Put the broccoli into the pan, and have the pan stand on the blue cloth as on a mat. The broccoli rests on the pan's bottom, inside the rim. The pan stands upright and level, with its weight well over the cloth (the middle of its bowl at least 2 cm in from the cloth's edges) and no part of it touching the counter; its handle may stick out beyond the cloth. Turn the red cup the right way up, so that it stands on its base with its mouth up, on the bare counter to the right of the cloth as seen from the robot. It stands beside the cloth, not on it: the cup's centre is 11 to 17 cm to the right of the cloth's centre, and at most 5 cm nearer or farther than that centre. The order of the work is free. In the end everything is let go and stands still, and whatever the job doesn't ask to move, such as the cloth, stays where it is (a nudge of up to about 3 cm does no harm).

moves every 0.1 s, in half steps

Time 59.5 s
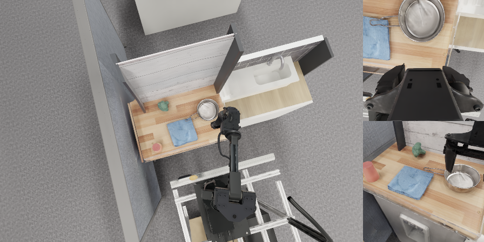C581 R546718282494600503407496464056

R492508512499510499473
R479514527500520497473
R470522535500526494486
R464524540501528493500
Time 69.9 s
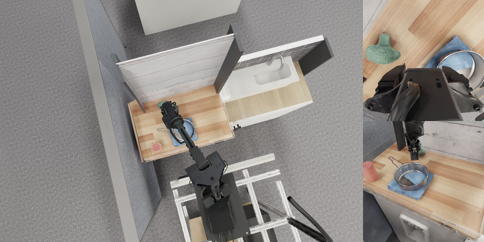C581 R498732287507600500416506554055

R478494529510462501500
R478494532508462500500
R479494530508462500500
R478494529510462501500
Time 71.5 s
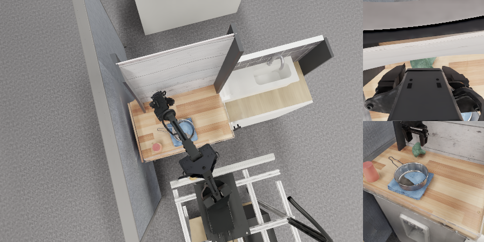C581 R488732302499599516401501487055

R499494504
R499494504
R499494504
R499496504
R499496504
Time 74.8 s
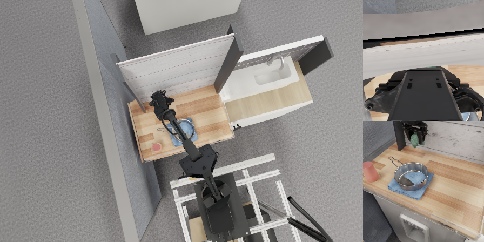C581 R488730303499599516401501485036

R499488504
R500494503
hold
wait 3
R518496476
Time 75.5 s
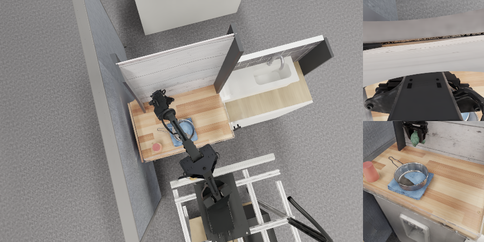C581 R489729302499599517401501485036

R536494454
R547490442
R545492444
R540494452
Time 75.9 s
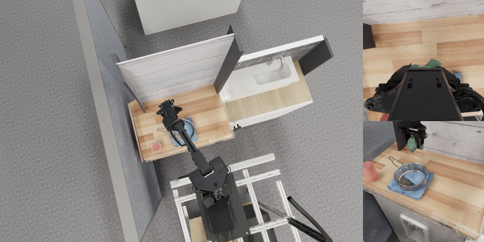C581 R496727293499599516401501485036

R538498451
R544504448
R543506450
R539514454
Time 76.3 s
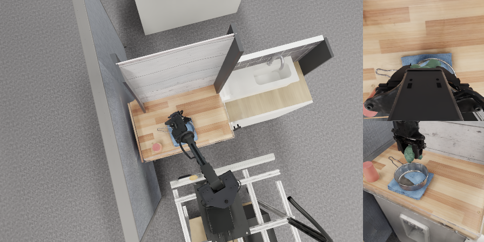C581 R505727282499599517401501485036

R534522458
R527520465
R515524481
R508528491
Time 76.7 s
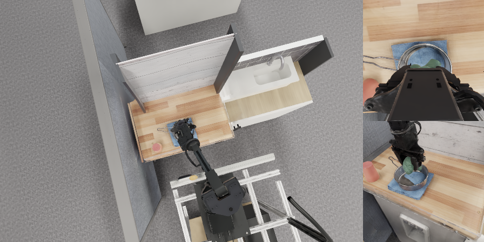C581 R510731277498598518401501485036

R507532490
R507528490
R504526493
R501524496
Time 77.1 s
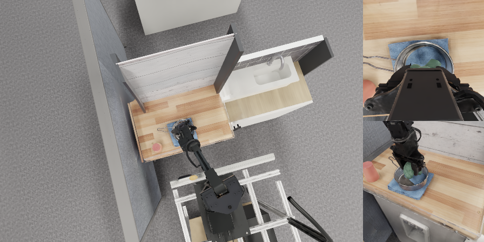C581 R510734276497598519401500485036

R503524494
R503524494
R501520496
R501516496
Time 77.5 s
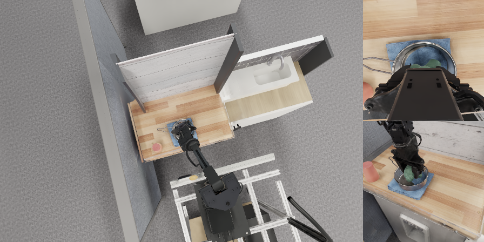C581 R510737276497598518401500485036

R501514496
R501512496497500500519
R501512496497500500519
R503508497499500499514
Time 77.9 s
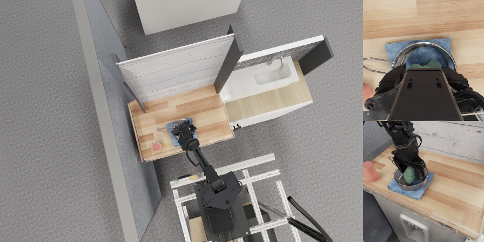C581 R510737276497598518401500485053

R504508496
R501508496
R501508496
R501506496
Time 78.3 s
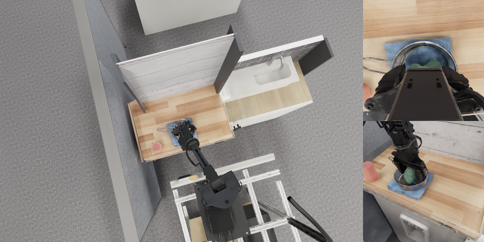C581 R510738276498598517401500485054

R501504499
hold
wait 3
R494474506
R490450510
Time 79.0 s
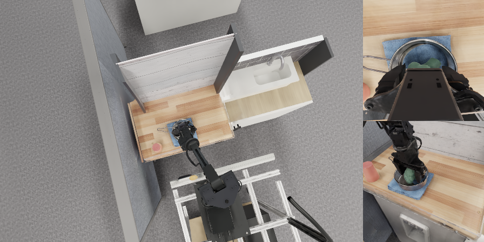C581 R511737275499599515401501485054

R492430509503500500500
R490414510509500503500
R493416493514500505500
R495418482520500505500
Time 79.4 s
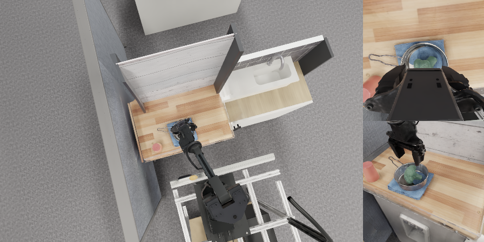C581 R510723276497598522401500487054

R474436467523498505500
R451456459523496505500
R461478466516494501500
R460488464514494503500
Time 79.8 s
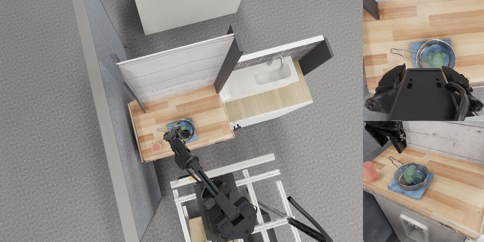C581 R503715269496594534401500488054

R450496457517498502500
R438496449517494502500
R437498448517492502500
R438498449518492504500
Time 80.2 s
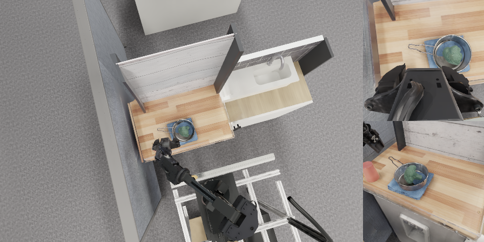C581 R492715261495588547401500489054

R444500452517492502500
R455516460517494502500
R467532468516494501500
R477534472513494498500
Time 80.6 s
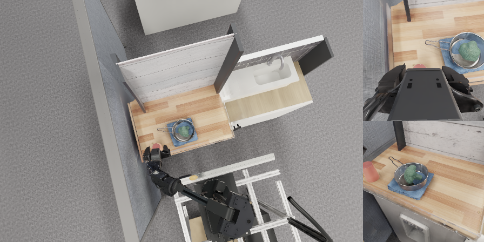C581 R484718255492581558401499488054

R484520482507496498500
R493520490504496498500
R496520496507498501500
R498522496
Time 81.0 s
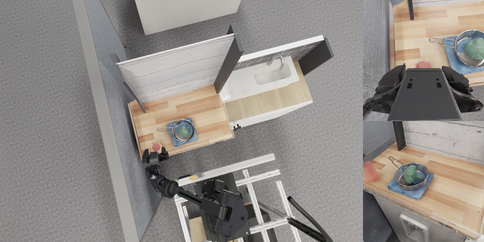C581 R483722253491579561401499487054

R497518497504498498500
R497516497
R498516496503498500500
R497514497504498501500
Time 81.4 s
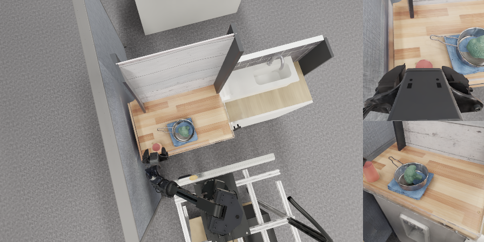C581 R483726253491577564401499487054

R497512497
R500508497
hold
hold
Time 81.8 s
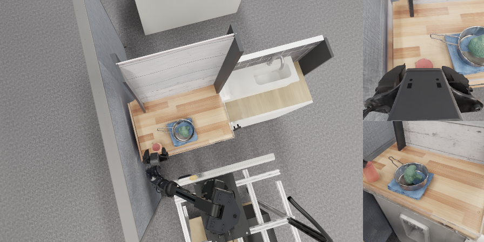C581 R483727253491576564401500487054

hold
R499516507
R500530514
R499542521
R496544524
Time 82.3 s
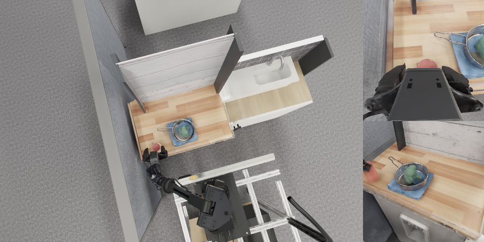C581 R481732255489576564401499484054

R496538518
R499528516
R499516510
R499510507
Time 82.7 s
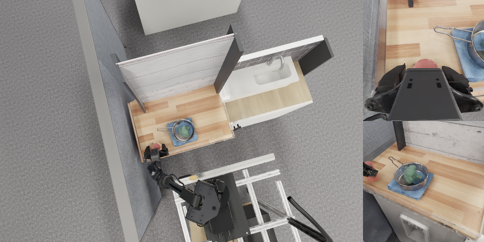C581 R482739257491576564401501485054

R497502506501502501467
R499500504501502501467
R499498504501500501481
R500498503503500500484
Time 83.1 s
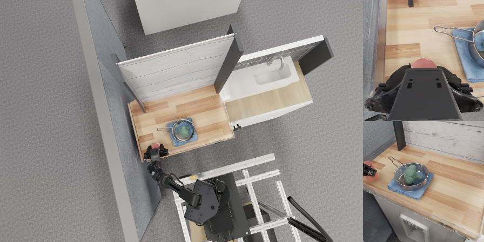C581 R482739258491576564401501485039

R497496503501502501484
R497498503500502500484
R500476503
R500452503
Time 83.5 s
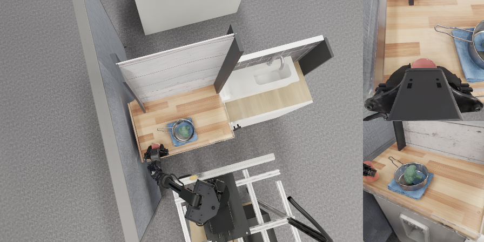C581 R482738257492577563401503483039

R499430501
R499414504503502506490
R497420503504502507490
R497432503503502506490
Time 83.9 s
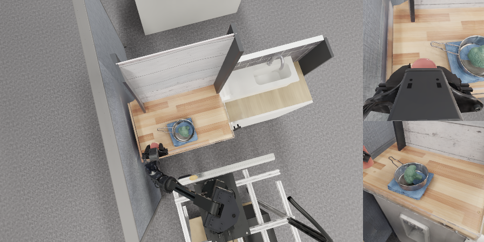C581 R482726258491577564401502484039

R496462502
R496482502
R500492500
R501494501
R501494501
R501494501
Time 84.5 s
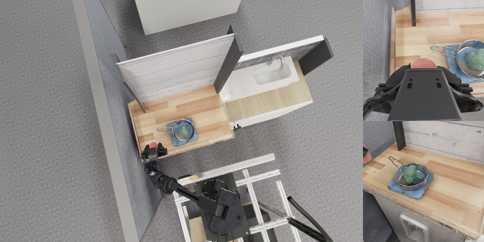C581 R482722258490576564401501484039

R500494500
hold
hold
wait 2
R510496510494494494490
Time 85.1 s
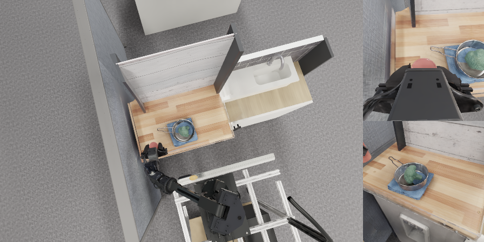C581 R482721258491577563402503483039

R520494517488488486490
R533490526484488482490
R542490532481486479490
R546488536480486481490
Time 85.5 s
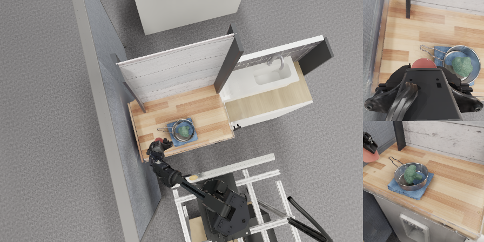C581 R488719263496586551406514468039

R549488536481488479490
R546492536483486478490
R546498536481486476490
R546502536480486475490
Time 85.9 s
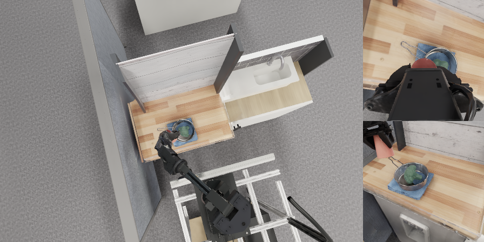C581 R497716270505592539415524453039

R547504534480486475490
R547508534480486475490
R547508534478486474490
R546508533478486474490
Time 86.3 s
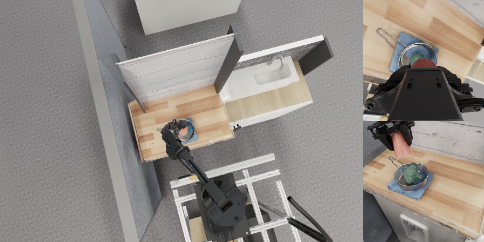C581 R505715277518595527428531438039

R546508533478484474490
R549510533478484474490
R549510533478484474490
R547508534478484474490
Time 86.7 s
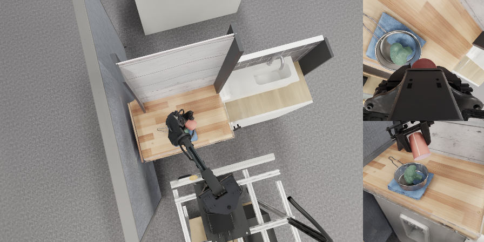C581 R513716284531594514443531424039

R547508534480484475490
R545514532478482474490
R545520529480482472490
R537532525480484472490
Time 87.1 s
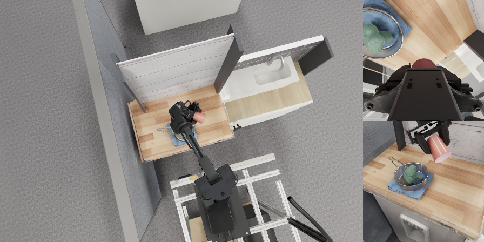C581 R521718291546588507460528413039

R534540522477484472490
R532548519477480472490
R532548519477480472490
R530548518477482472490
